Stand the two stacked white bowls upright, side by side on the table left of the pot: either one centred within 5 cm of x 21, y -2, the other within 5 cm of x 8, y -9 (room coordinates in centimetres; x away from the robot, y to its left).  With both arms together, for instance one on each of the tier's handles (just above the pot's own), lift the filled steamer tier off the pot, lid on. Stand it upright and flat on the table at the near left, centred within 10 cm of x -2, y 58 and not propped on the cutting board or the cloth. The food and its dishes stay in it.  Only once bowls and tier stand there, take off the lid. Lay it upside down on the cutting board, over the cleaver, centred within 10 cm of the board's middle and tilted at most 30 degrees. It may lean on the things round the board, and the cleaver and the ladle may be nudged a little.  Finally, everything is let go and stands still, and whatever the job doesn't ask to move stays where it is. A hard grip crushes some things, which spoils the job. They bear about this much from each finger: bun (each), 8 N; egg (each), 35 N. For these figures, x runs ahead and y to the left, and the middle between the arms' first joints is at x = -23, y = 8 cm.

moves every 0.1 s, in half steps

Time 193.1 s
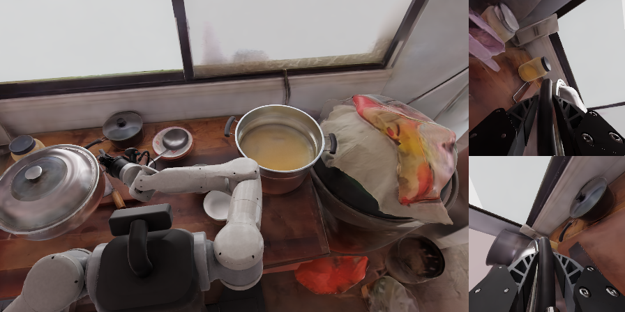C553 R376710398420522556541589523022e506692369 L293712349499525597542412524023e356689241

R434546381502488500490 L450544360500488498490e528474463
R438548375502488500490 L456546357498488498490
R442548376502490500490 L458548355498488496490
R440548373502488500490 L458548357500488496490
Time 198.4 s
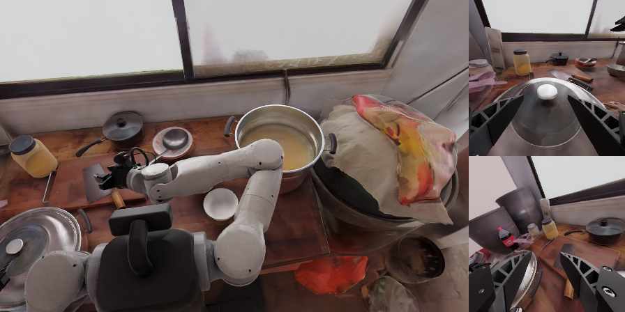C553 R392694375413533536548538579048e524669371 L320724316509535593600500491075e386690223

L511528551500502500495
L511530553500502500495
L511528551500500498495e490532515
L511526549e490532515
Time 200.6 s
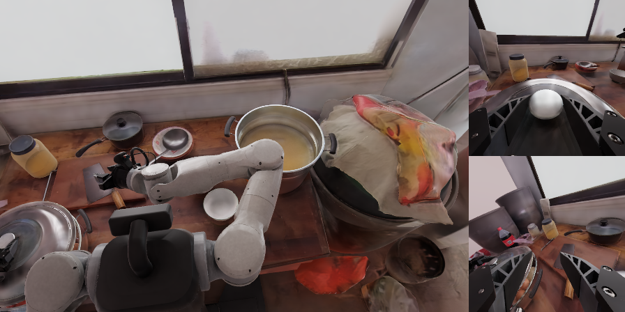C553 R392694375413533536548538579048e524669371 L323718329509535593600500490051e383692225

L498494500
hold
hold
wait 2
L502490522498502500490
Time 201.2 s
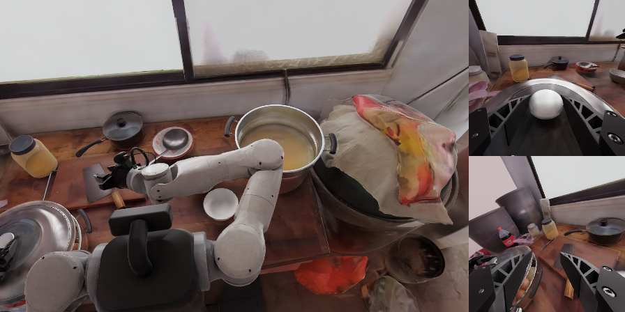C553 R392694375413533536548538579048e524669371 L322717329509535593600500491051e382692225

L506478543496504500490
L513462574496508502490
L513456592496510502490
L518452604496512502490e427514547
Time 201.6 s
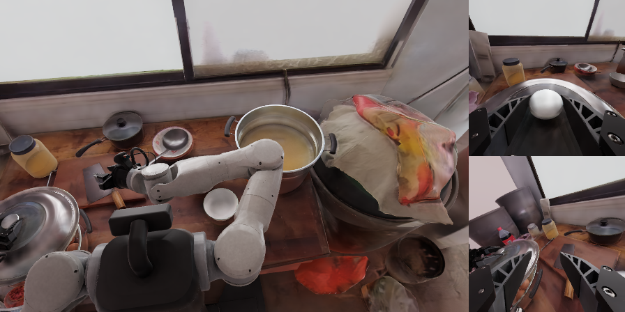C553 R392694375413533536548538579048e524669371 L324710344514539591599498486051e371690230

L517454606496510502490e426516557
L517452608501510514490
L521456609501512526490
L520466597505512547490
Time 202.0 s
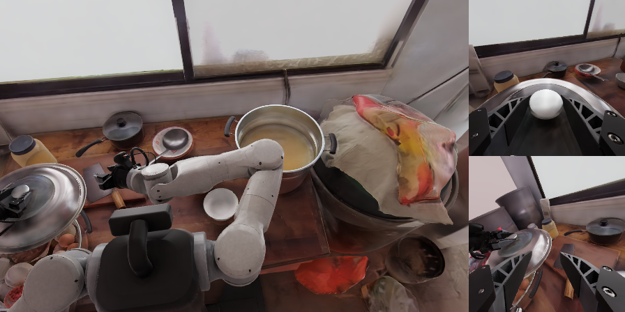C553 R392694375413533536548538579048e524669371 L327702366514542590597513479051e357691241

L517472586512514563490e466508541
L517478570513514568490e479512532
L516476564515512568490
R500496502511494493500 L516482556515512570490
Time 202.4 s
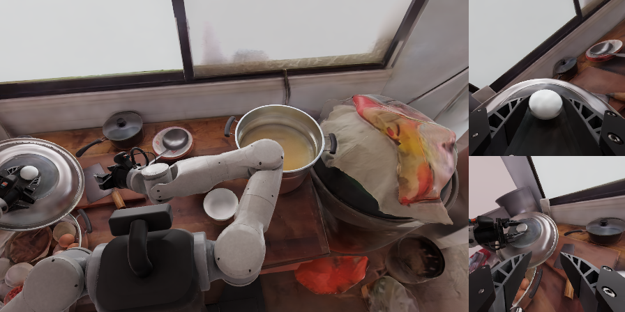C553 R392694375413534536547536580048e524668371 L330697381501537593576560475051e352691247

R500492502522488484500 L517490550515514570490
R499486508530486479500 L518494544515514568490
R499482506536482478500 L518496542515512566490e486492515
R498480504539480476500 L520496540515512566490e486492517
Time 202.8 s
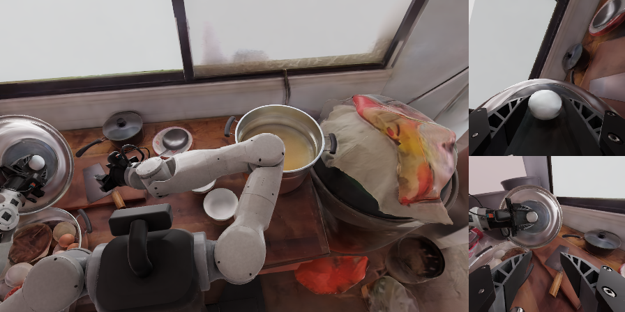C553 R392692375415540534541510591048e523660370 L332696390493524597533592479051e349688250

R497482506539482476500 L520494538517512566490
R495480506539482476500 L520496536517514568490
R496482504539482474500 L519504534515514568490
R496480504539480474500 L515504532517512566490
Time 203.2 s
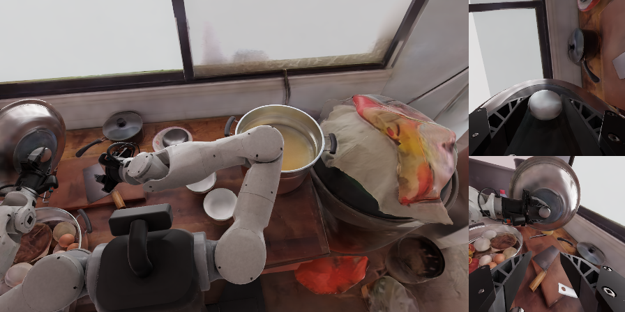C553 R392689376419547534527478594048e521650368 L337694397495508600482598492051e345684255

R496482504539480476500 L517506530517512566490
R497482506539482476500 L517510528517512566490
R498484504537482474500 L517510526519512566490
R498482504539480474500 L520514524519514568490
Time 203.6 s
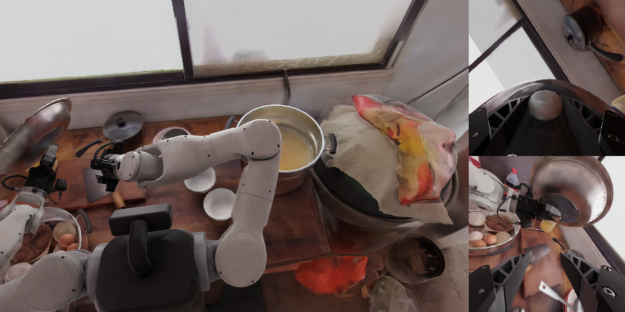C553 R392687377423553536507450587048e517640365 L342695403505493600437577509051e340679263

R498482504539480476500 L524516523519514568490
R498482504539482476500 L526522521519514566490
R498482504539482474500 L528526519519514566490
R496482504539482474500 L533534513519516566490
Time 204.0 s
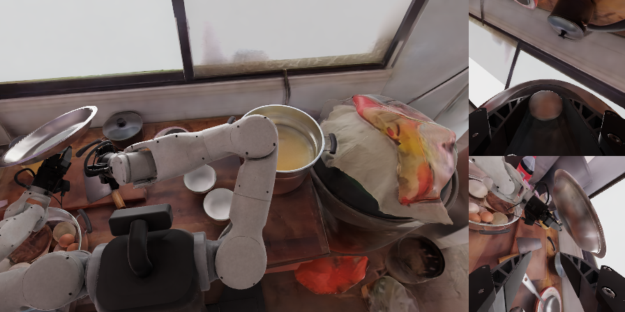C553 R392684378428556540484430570048e514630360 L348699407522485596411536526051e336674275

R495482506539482474500 L537538510520516564490
R498484504534484477500 L531538507515512552490
R498484504530486481500 L524532504510510537490
R498492502517492490500e489468473 L508516501506504519490
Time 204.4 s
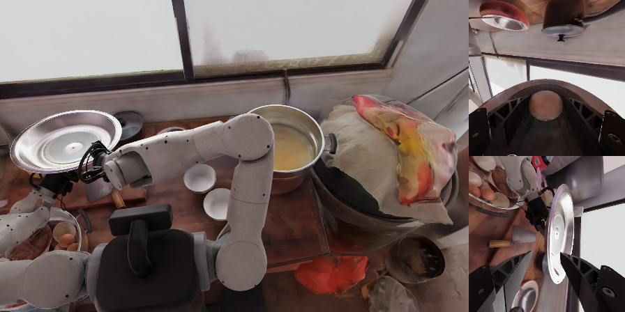C553 R392682378432557545466421551048e510622355 L355706408536485592407503537051e335671285

R498496500506498499500e493484485 L498504502503500506490
L494498501
L496496500
L496496500
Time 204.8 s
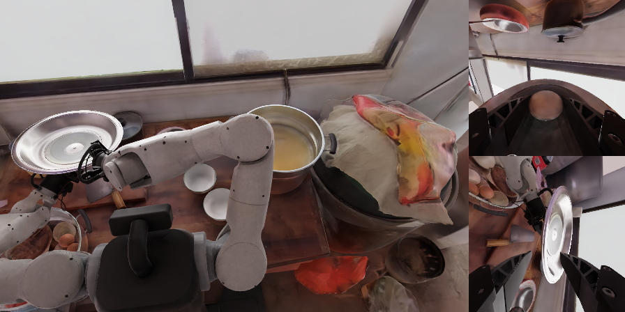C553 R392681378431557546466420549048e510620353 L356707408536485592407502537051e334671286

L496496500
L496496500
hold
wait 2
R483514512
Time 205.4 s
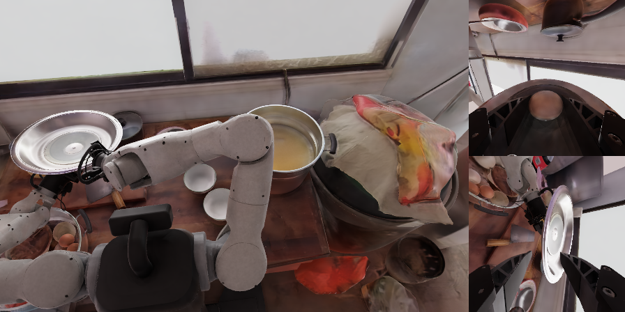C553 R391682379431557546466420549048e509620353 L355706408536485592407501537051e334671286

R468528523498500498500
R457540530498500496493
R453544531498500498493
R455546530498498498491
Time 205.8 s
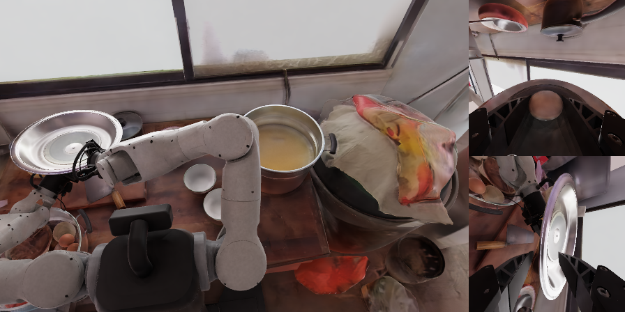C553 R383688385432558545465420549041e500623356 L355706408536485592407501537051e334671286

R457542528498498498494
R474526515498500498461
R492510503498500500463
R498500500500500500479
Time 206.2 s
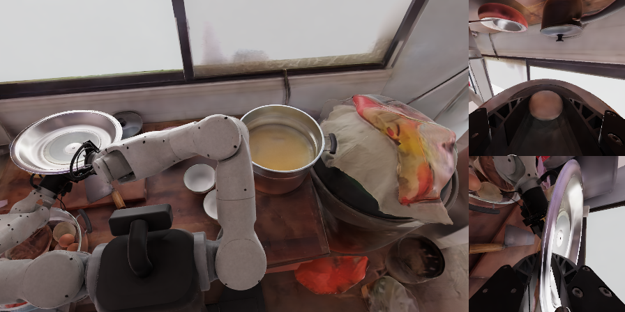C553 R379693387433559544464421550014e495626358 L355706408536485592407501537051e334671286

R500500502500500500487
R500500502500500500487
R500498502500500500487
L502500500500500500529
L500500500500500500529
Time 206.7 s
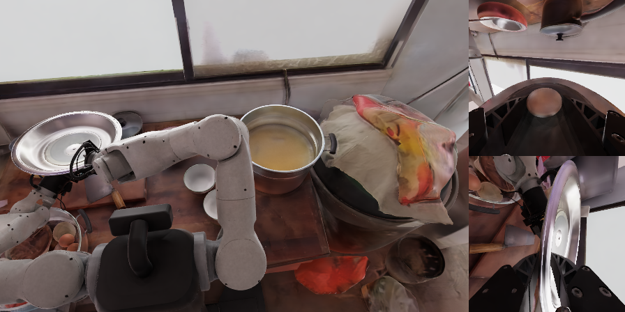C553 R379693387433560544463422550014e495626358 L355706408536484592407500537064e335672284

L491506473498500500524
R498494502 L479512446498500500506
R498494502 L466508416
R498494502 L462500400
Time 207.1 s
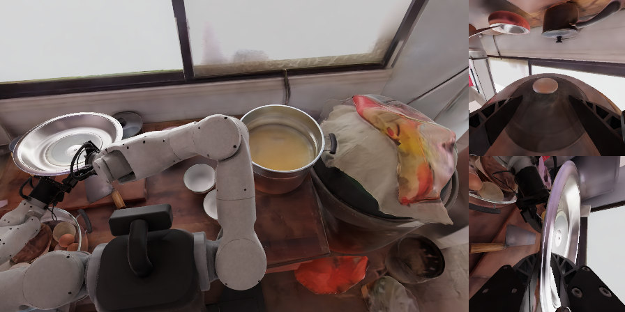C553 R379694387433560544463422550014e495626358 L350706395537485592407500537079e338676271

R498494502 L453484387e554558367
R498494502 L454474383e567554372
R496516500502500500490 L448462382
R492538499504500500490 L452464383
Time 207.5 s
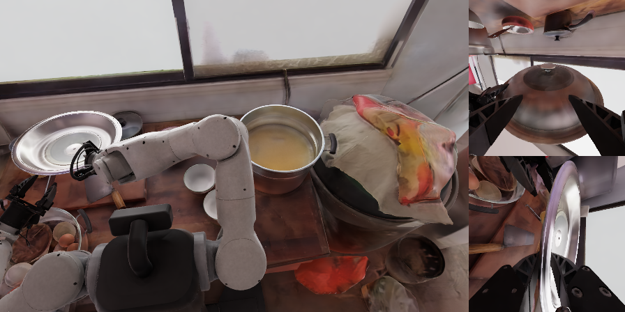C553 R378694388432558545464420549014e494627358 L341700371537484592407500537079e349684248

R492574495504500496490 L461478406
R489594491507500495490 L471486429e542520458
R487602489507500495490 L484498462e528528479
R485602486504498496490 L489500489
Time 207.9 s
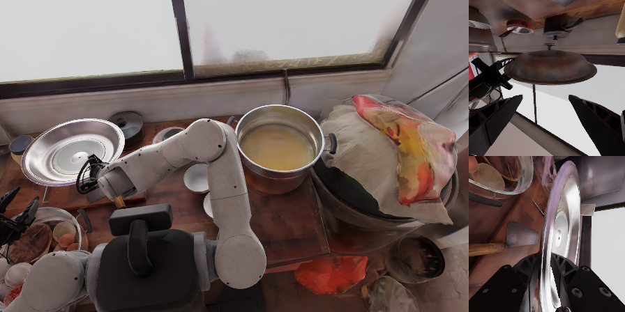C553 R376711388434556549463418544014e486635362 L335697359536484592407500536079e357687240

R487600491504498496490
R487600491507498495490 L502506500
R487600489507500495490 L502506500e506516499
R487600487506500497490e461578512 L502506500e508518499
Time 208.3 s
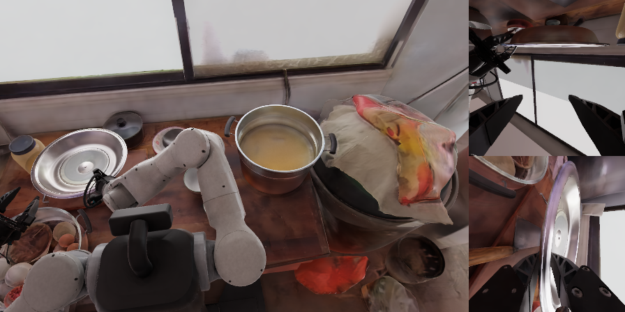C553 R374729388435554553462416539014e478647364 L335697359536484592407500536079e357688240

R499590492504498496490e477572512
R512580497502498496490
R525558507504500496490 L502504498
R529544509
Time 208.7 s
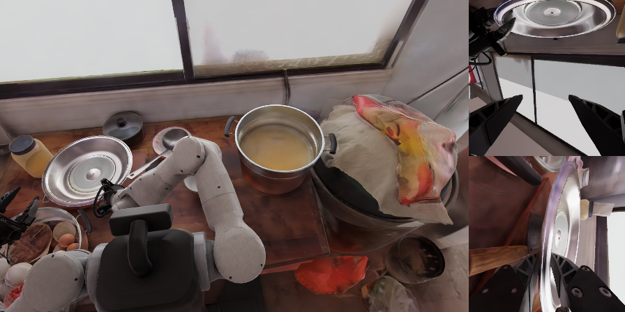C553 R376742389435554554460416536014e476657366 L335697359536484592407500536079e358689240

R529536509502500498490
R531534511
R518528506
R508524501
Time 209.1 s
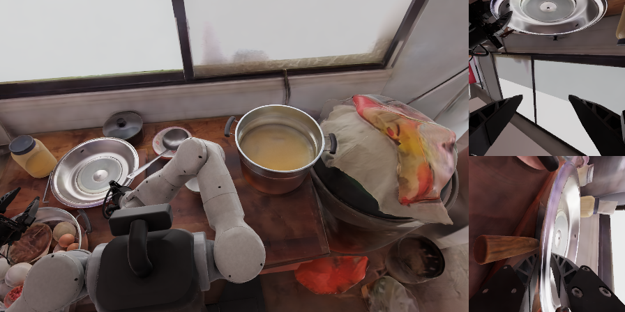C553 R380748391435553555460415535014e477660367 L336697359536485592407501536079e358689240

R502514498500500498519e504520504
R502510496500500498519e506516505
R504510496498502498515
R508514497
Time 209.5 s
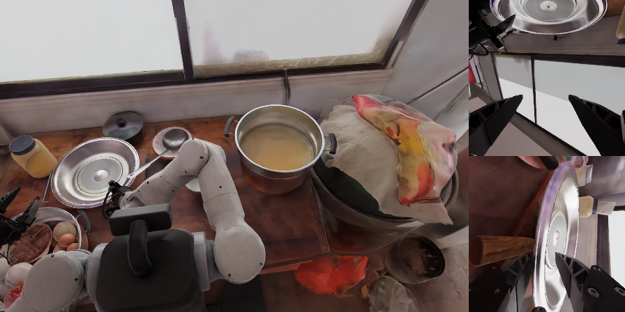C553 R380747391435552556461414533032e478662368 L336697359536485592407501536079e358689240

R507514495
R507514493
R505510494
R504506496
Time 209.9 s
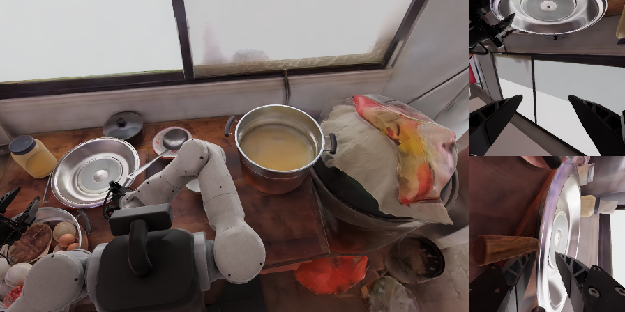C553 R380748391436553556460415534032e478662368 L336697359536485592407501536079e358689240

R502504496
R502504498
hold
hold
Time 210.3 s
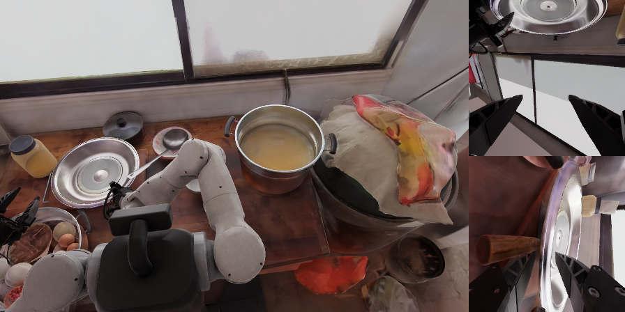C553 R381749391436553556459415534032e478662368 L336697359536485592407501536079e358689240

R516486485
R531474473
R541454470
R547442469
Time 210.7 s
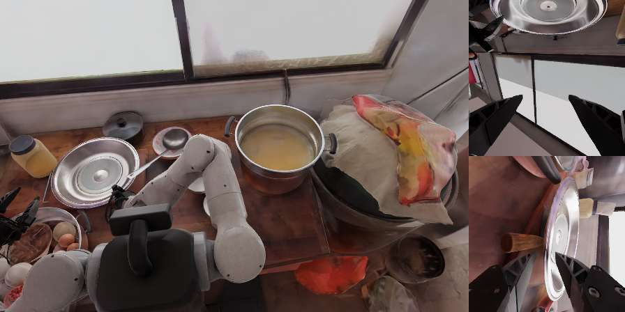C553 R387743383436554555459416535032e483657369 L336697359536485592407501536079e358689240

R543428468500500502517
R539418472500500502517e535426489
R528420483502502502520e522422482
R515424491506500503513
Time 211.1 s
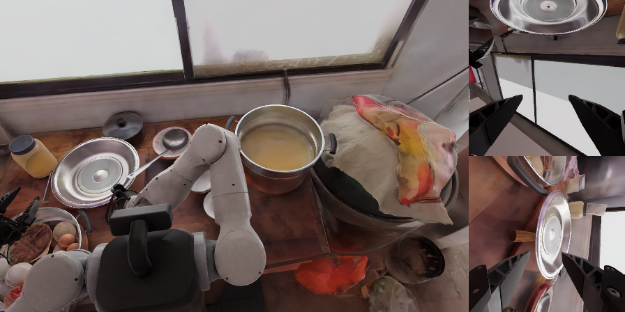C553 R394730377436554554459416536056e489646367 L336697359536485592407501536079e358689240

R506454499504500502507
R504482504e503480492
R502496504e496490496
R498496504
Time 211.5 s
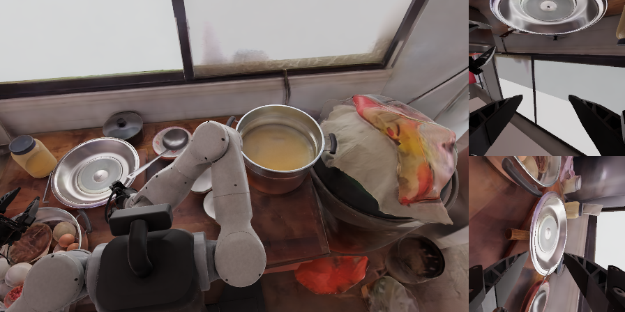C553 R395726377436553555460415535060e490642366 L336697359536485592407501536079e358689240

R498496502
R500496502
R500496502
hold
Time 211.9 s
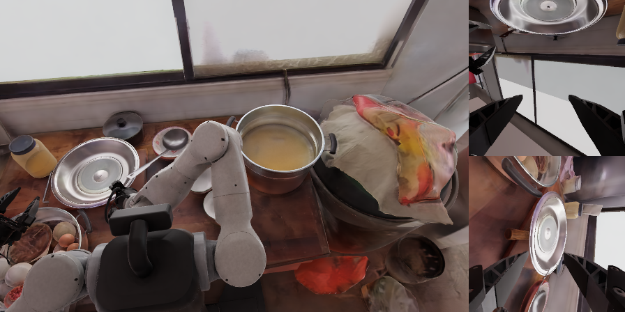C553 R395726377436553555460415535060e490642366 L336697359536485592407501536079e358689240

hold
hold
hold
hold
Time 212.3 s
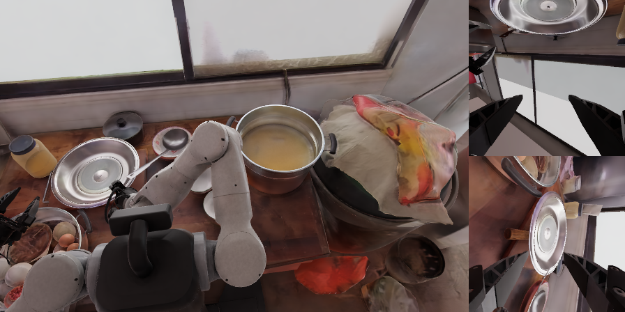C553 R395726377436553555460415535060e490642366 L336697359536485592407501536079e358689240

hold
hold
hold
hold
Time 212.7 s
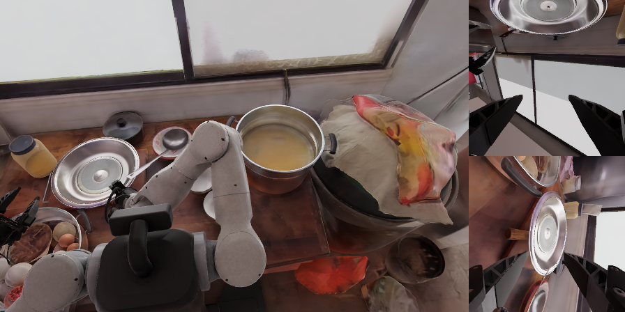C553 R395726377436553555460415535060e490642366 L336697359536485592407501536079e358689240

done
